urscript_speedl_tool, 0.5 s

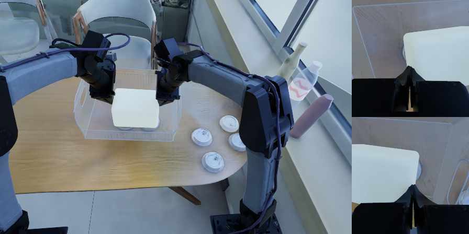R 11 561 534, -25 87 43, 97 21 15, 0. L -157 563 526, 22 86 46, 97 -22 -7, 0. Camera 679, 9 76 64, 99 -12 0

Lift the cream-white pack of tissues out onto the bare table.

speedl(in_tool([0.023, -0.014, -0.093, -0.05, -0.03, 0.01]), a=5) # right
rq_move(255) # right
speedl(in_tool([0.023, 0.020, -0.092, 0.04, -0.05, -0.02]), a=5) # left
rq_move(255) # left
